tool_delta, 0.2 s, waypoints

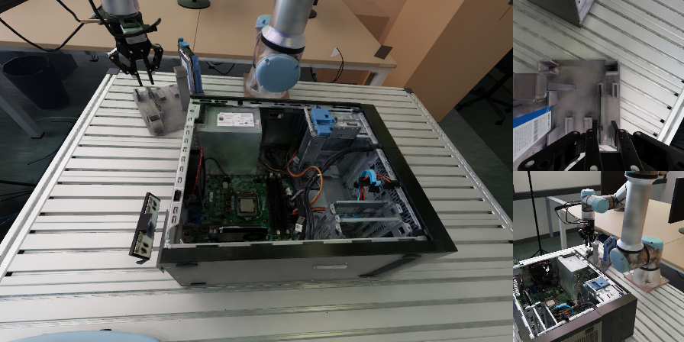R -284 394 597, 0 100 0, -86 0 -52, 27. Camera 485, 8 80 60, 99 -10 0

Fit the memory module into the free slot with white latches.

R509493558500500500500
